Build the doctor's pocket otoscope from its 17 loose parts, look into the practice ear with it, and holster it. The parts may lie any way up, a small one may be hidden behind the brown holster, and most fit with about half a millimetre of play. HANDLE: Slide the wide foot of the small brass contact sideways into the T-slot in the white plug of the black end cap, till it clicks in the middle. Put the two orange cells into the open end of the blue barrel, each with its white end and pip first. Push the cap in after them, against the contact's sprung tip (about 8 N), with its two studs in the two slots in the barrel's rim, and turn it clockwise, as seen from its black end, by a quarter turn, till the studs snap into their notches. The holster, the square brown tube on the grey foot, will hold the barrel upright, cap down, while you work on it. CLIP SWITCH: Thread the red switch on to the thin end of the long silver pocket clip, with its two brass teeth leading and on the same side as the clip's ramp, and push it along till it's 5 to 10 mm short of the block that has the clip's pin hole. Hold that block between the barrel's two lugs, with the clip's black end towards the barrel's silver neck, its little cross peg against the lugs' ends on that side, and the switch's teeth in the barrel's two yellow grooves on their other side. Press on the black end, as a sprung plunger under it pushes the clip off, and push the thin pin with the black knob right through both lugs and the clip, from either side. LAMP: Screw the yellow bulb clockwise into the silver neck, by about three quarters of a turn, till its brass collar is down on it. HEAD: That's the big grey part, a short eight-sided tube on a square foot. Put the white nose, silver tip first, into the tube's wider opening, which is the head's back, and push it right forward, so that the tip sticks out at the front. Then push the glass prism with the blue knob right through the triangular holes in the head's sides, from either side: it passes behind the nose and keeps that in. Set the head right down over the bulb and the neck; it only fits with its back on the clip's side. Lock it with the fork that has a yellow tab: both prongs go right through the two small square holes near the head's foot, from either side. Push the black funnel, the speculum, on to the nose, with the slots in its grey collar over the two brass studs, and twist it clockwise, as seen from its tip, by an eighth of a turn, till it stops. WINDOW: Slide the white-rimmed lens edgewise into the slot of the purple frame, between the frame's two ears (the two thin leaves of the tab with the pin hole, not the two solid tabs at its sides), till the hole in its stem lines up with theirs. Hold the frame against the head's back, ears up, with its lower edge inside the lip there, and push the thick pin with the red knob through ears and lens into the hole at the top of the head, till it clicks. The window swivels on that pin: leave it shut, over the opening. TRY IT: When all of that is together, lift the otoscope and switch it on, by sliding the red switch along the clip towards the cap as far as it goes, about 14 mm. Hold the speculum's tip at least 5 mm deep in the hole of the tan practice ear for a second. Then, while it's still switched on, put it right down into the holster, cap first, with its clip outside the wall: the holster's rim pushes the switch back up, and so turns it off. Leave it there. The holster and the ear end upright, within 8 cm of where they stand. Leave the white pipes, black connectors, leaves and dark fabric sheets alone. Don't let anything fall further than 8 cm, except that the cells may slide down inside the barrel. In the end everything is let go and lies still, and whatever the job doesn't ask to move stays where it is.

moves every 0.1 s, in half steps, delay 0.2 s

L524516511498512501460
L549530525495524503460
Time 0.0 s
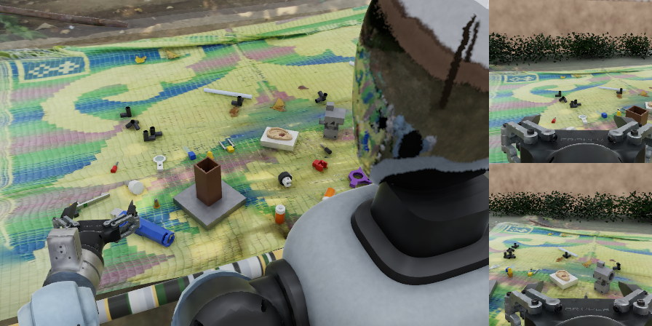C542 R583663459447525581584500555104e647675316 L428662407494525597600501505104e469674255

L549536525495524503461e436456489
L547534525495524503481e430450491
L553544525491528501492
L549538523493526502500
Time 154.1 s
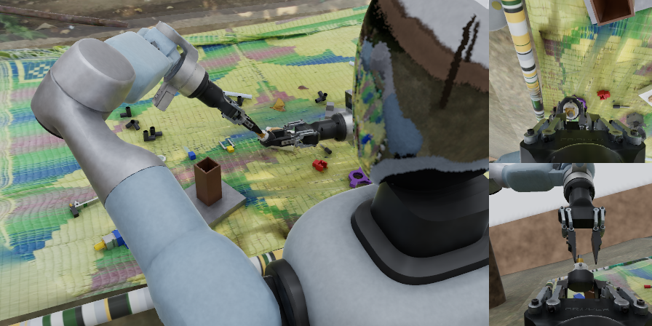C542 R508670463404497472472524593035e631640421 L508667466571570509465523591030e443584377

hold
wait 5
L477476474504492495538
L455450450505486491538
L450460453507476485527
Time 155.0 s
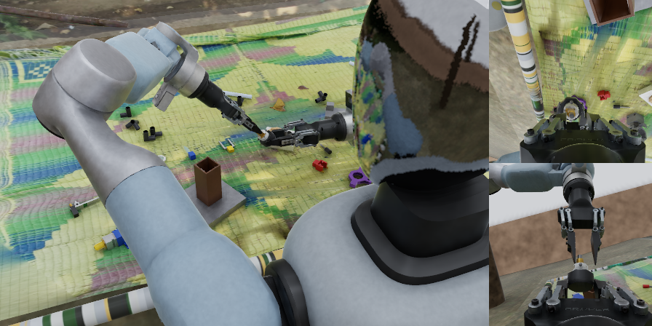C542 R508670463404497472472524593035e632640421 L507667466571569510465523591035e441584375

L467488465508472481509
L473510466506470481500
L475510473506468481500
L477512474506468481500
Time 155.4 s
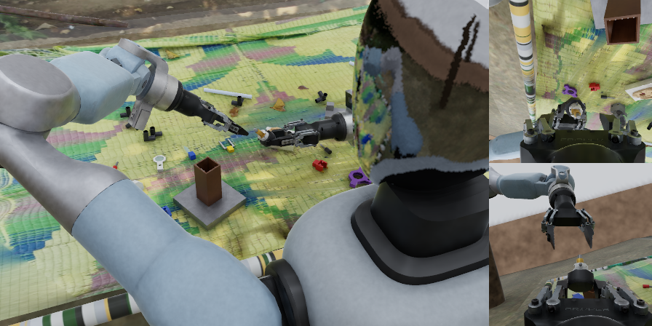C542 R508670463404497472472524593035e632640421 L497661460574561528450522584067e427581358

L476514476504468480500
L476514476503468482500
L475516478501468482500e460544425
L476516476500468481500e466546427
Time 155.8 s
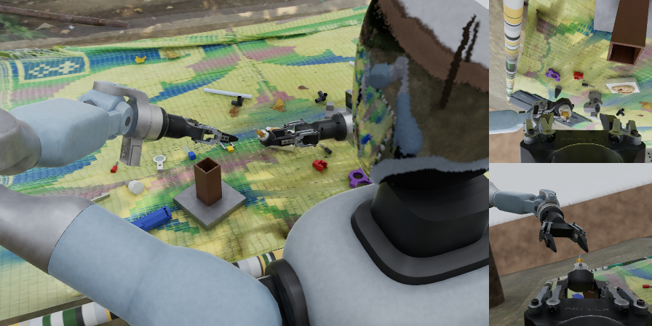C542 R508670463404497472472524593035e632640421 L491663458573550547436525572067e417586344

L477512478501468482500
L479512479499468483500
L477516478497466482500
L477516478497466482500
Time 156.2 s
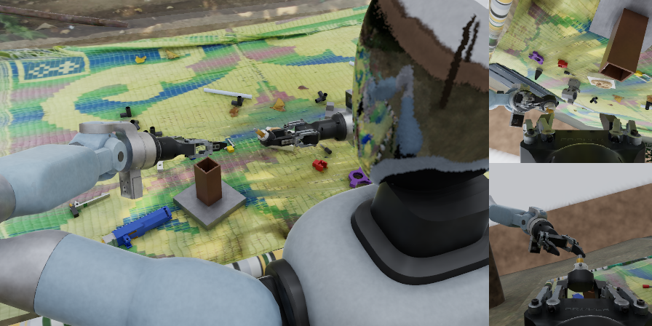C542 R508670463404497472472524593035e632640421 L483666456563540567422534553067e410595328

L477516478495468482500
L477516478493468481500
L475516480493468483500
L475516480493468483500e496530457
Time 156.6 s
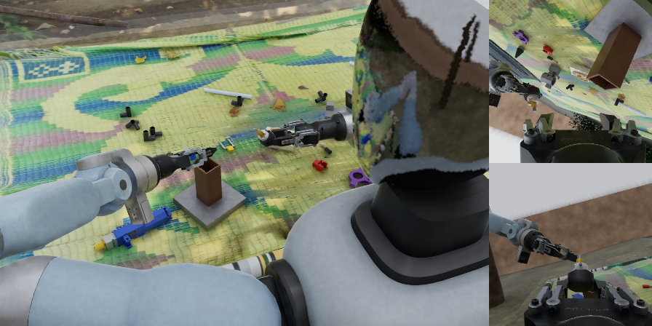C542 R508670463404497472472524593035e632640421 L475668454548535580416545531067e407600317

L475514480493468481500e497530461
L477514480491468481500
L476514482489468482500
L476512482489470482500
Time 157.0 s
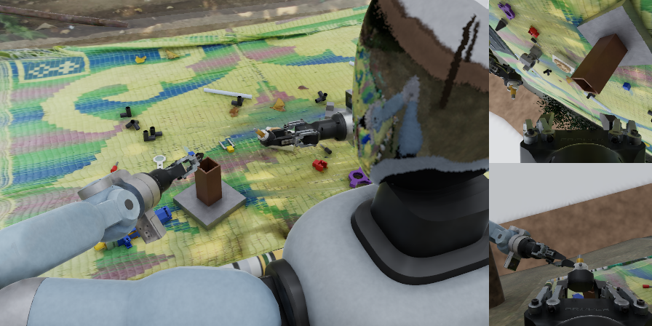C542 R508670463404497472472524593035e632640421 L468671451533534588417555510067e407605310

L476510482489470482500
L474512484487470479500
L476510484487472479500
L474512484487472481500
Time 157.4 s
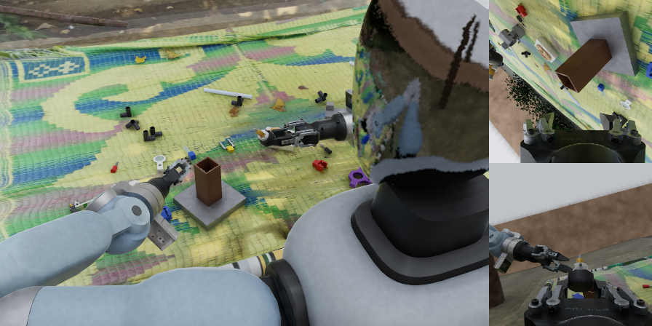C542 R508670463404497472472524593036e632640421 L460675448515540591427567483067e407607306

L474510484485472481500
L474512484486472479500e500512487
L472508487486474479500e499514489
L474512484484474476500
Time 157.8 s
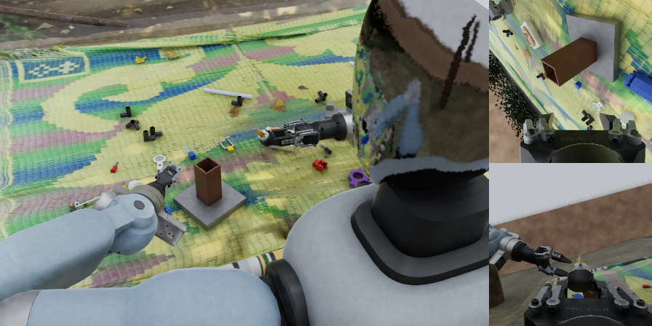C542 R508670463404497472472524593036e632640421 L452679445501548588444573461067e407608305

L471508487486474479500
L469510484484476478500
L468508488484478476500
L461506490484478476500
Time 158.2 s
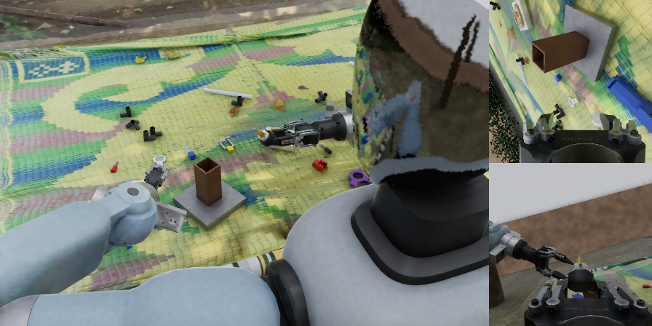C542 R508670463404497472472524593036e632640421 L446683441494560580466574442067e407609303

L462508488484478476500
L461506490485478474500
L462508488483480474500
L459506490483480474500
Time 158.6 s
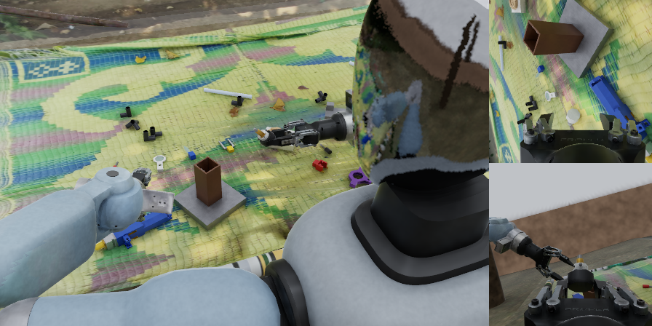C542 R508670463404497472472524593036e632640421 L439688437494571570490570429067e407609302

L459506490485480473500
L459508490486482471500
L457510489484484470500
L457508491484484470500
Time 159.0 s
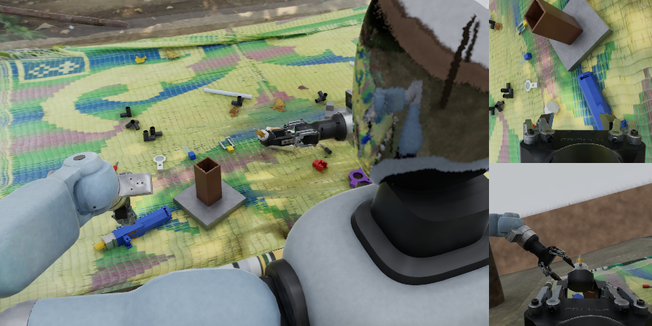C542 R508670463404497472472524593036e632640421 L432691434501580560514559421067e407609301

L457508491486484471500
L457510489487486469500e499512502
L459514485485488466500e498514506
L456514486487488467500
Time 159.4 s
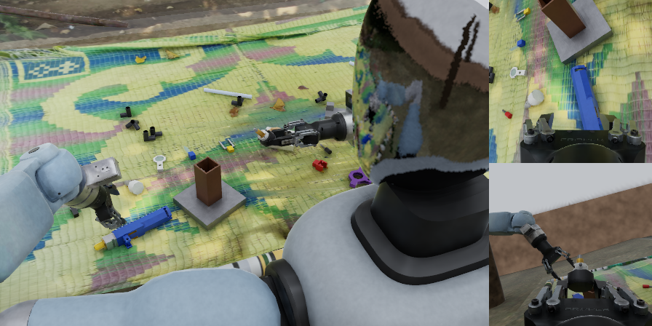C542 R508670463404497472472524593036e632640421 L425695430514585551535544417067e407609301

L454514488487488467500
L454516486488490465500
L454518486490490465500
L452524485490490465500
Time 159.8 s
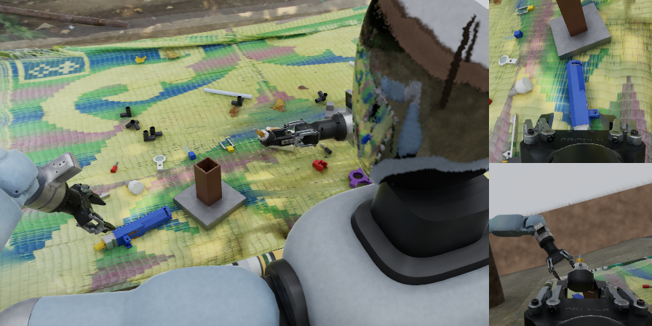C542 R508670463404497472472524593036e632640421 L419698427534584544549524416067e407611304

L457528485490492465500
L471536493494494477500
L485538502497496491500
L499530504498498493500
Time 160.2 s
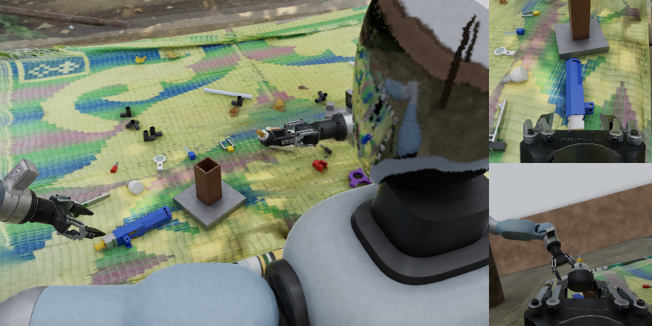C542 R508670463404497472472524593036e632640421 L413702424552575541557505418067e406613311

L503520505500500494500
L500518500
L502516501499500496500
L503514503
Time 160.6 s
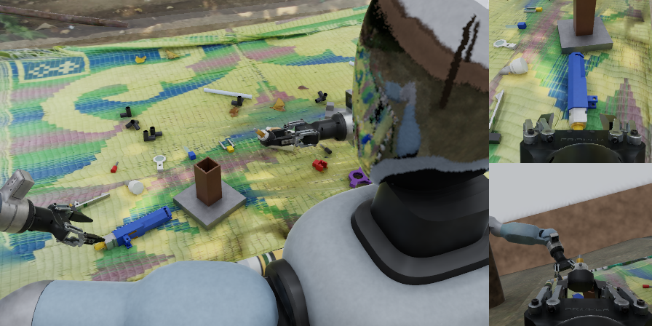C542 R508670463404497472472524593036e632640421 L413708425555573540558501419067e406615316

L502516501499500496500
L503514503
L500510500
Le501510498
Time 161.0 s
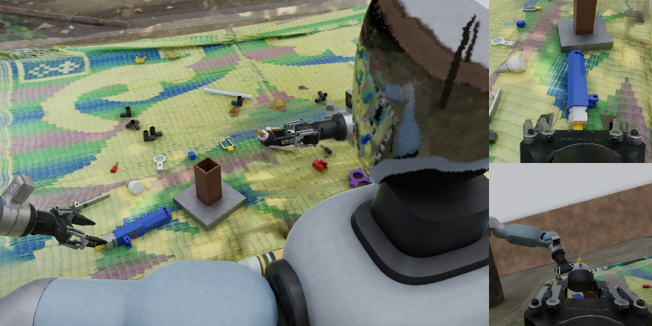C542 R508670463404497472472524593036e632640421 L413711425557572540558499419067e406617318

Le501510496
hold
hold
hold
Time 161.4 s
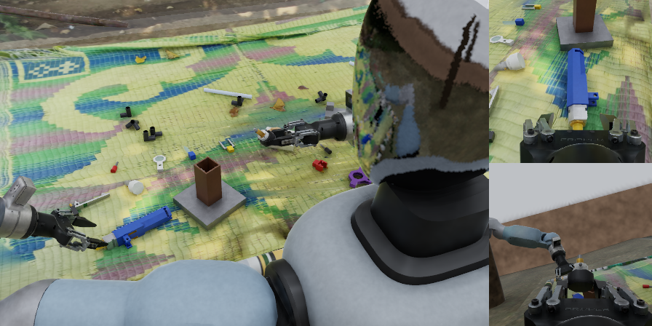C542 R508670463404497472472524593036e632640421 L413712425557572540558499419067e406618318

hold
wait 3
L507506504498500499486
L516514509498500501486
L521520513499502502490
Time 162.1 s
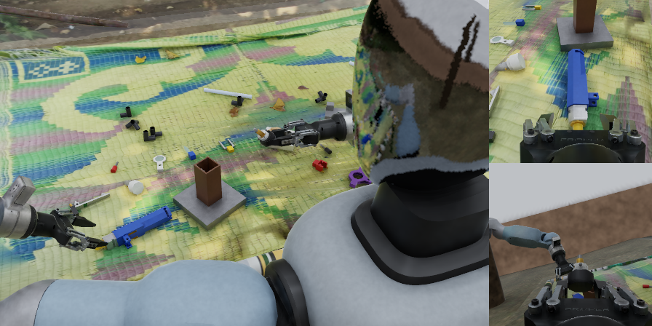C542 R508670463404497472472524593036e632640421 L413712425557572540558499419066e407618318

L524520510
L515514505
L515512505
L515514507
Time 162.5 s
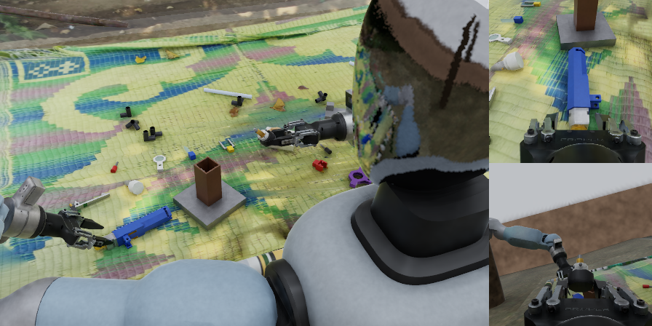C542 R508670463404497472472524593036e632640421 L416715428556573539558499419054e407619320

L517514507
L513508504
L511508504
L511510505
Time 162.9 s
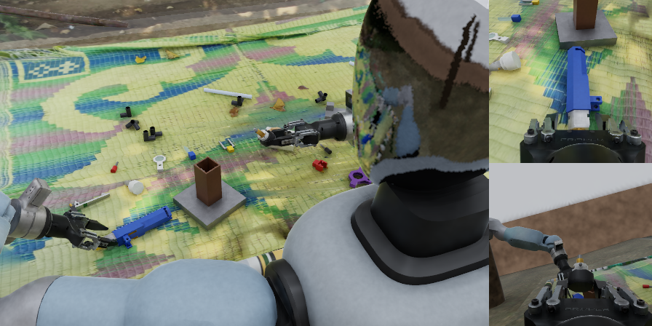C542 R508670463404497472472524593036e632640421 L418717429556573539558499419054e407620322

L515512507499502502500
L513512506
L510506501
L506504500
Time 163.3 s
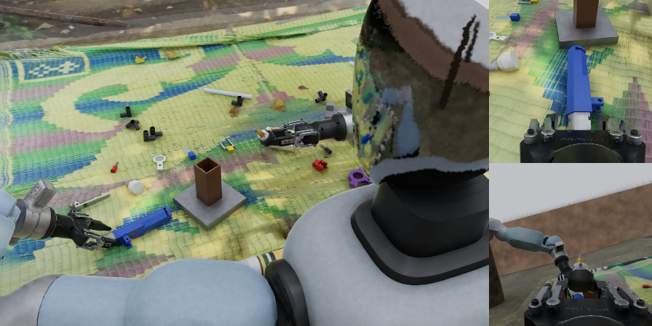C542 R508670463404497472472524593036e632640421 L419719430556573539558500418054e407620322

L504502499
L504502499
L504502501
L504502501
L504502499
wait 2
L502502499500500500460
L502502499500500500460
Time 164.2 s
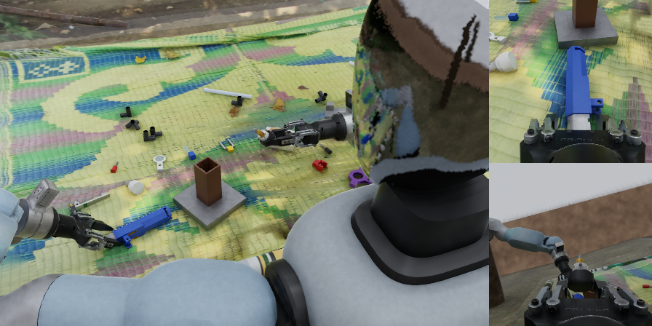C542 R508670463404497472472524593036e632640421 L420719430556573539558500418054e407620323

L502500499500500500460
L502500501500500500465
L502500501500500500465
L502500501498500499465
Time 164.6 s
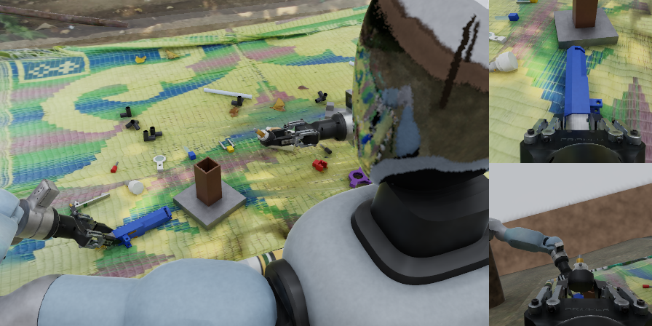C542 R508670463404497472472524593036e632640421 L420720430556573539558500418036e407620323

L502500499
L502502501
L500502500
hold
